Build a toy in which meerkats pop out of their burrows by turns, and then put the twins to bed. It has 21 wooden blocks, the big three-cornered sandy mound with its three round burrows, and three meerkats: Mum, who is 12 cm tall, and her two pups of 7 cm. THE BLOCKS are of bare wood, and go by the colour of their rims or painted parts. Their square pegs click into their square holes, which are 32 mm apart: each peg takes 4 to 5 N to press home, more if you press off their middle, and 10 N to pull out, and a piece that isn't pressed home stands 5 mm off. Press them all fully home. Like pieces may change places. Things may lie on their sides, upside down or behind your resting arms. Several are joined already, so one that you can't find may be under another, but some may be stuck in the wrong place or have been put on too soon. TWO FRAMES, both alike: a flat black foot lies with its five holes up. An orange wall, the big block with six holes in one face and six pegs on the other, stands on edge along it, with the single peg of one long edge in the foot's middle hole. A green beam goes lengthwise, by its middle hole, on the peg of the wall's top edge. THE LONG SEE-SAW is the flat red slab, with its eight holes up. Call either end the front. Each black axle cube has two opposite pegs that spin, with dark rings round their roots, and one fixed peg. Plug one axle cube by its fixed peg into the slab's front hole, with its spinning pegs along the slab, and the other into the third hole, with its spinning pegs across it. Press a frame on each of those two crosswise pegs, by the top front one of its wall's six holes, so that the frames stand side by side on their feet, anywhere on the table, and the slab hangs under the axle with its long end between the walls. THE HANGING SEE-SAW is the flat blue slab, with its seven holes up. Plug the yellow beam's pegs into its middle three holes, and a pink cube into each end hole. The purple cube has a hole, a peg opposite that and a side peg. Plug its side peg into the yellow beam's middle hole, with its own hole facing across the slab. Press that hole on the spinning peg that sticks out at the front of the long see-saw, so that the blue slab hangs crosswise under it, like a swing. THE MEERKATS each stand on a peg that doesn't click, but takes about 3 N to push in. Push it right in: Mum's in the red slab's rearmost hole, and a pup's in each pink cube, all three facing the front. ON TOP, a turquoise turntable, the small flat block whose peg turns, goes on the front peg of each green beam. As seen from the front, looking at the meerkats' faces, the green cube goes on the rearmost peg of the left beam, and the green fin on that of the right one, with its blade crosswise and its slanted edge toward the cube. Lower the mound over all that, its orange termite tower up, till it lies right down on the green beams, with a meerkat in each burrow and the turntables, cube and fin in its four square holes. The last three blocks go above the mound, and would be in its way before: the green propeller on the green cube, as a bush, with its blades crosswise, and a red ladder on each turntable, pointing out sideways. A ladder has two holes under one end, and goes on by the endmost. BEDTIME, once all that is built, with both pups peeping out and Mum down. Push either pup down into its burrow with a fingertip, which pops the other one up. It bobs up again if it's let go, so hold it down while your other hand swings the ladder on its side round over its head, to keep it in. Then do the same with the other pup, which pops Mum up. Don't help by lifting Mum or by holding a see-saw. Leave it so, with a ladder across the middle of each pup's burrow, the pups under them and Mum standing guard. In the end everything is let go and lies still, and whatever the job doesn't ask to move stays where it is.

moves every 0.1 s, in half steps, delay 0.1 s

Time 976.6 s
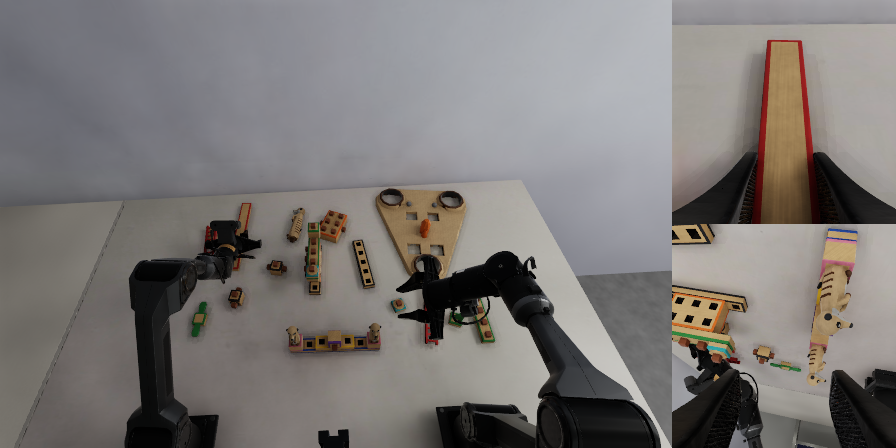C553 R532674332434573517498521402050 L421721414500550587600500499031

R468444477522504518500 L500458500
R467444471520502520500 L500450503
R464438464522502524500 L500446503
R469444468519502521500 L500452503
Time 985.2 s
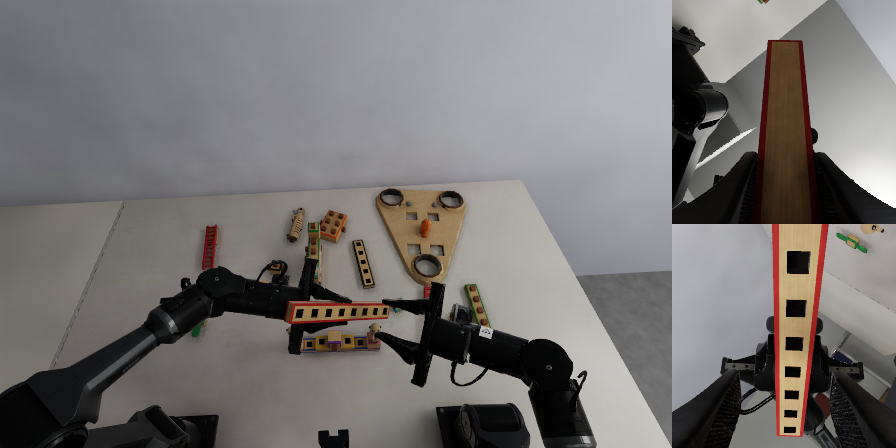C553 R519642310414527543479558422051 L504648316593536501520444580031

L500492493
L500492493
L500492493
L499492494
L501492496
L500496497
L500496497
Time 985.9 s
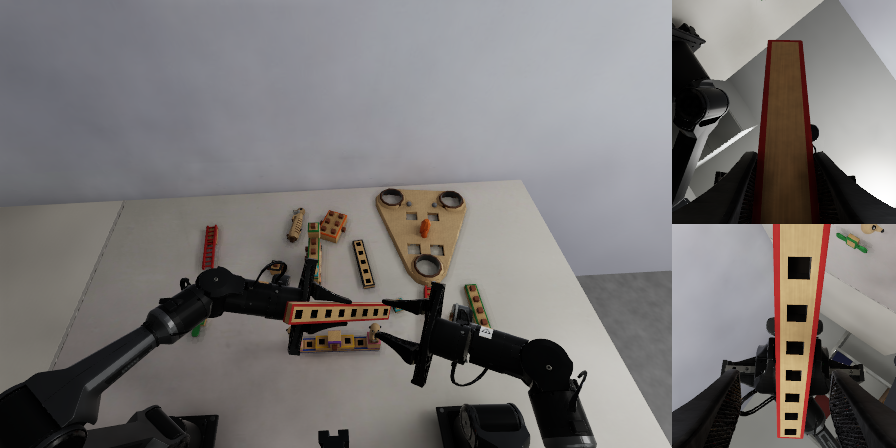C553 R519642310414527543479558422051 L504648315593536501521444580031

L501496498
L501496498
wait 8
R501504498
R501508498
R504510501498500499500
R504512501
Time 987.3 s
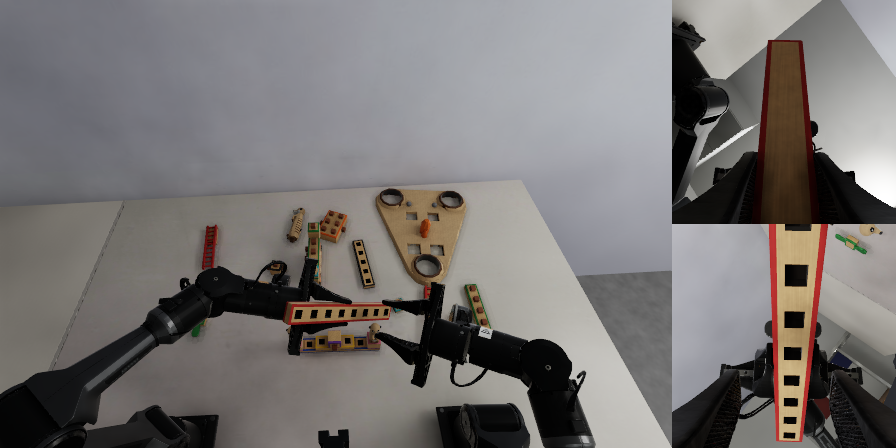C553 R519643310414528543479558421051 L504647315594535500521444580031

R506514499
R506516499497500498500
R504510498
R503504500
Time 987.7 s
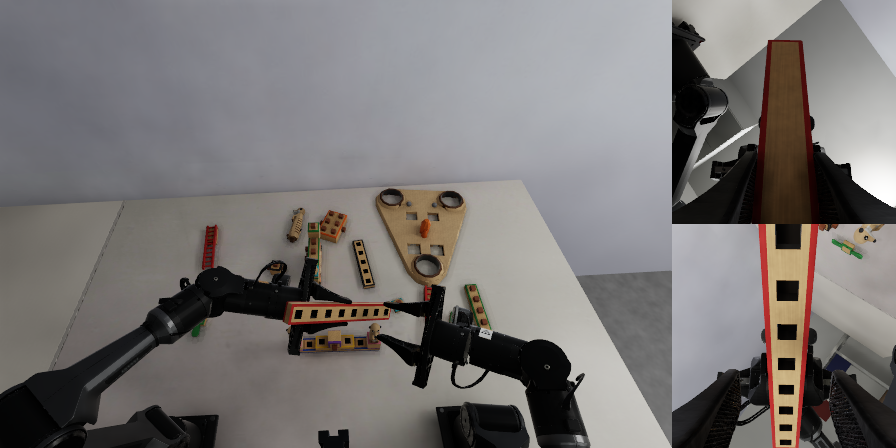C553 R520646310414529543479557421051 L504647315594535500521443580031

R496506502
R491508506
R481510513
R478512524
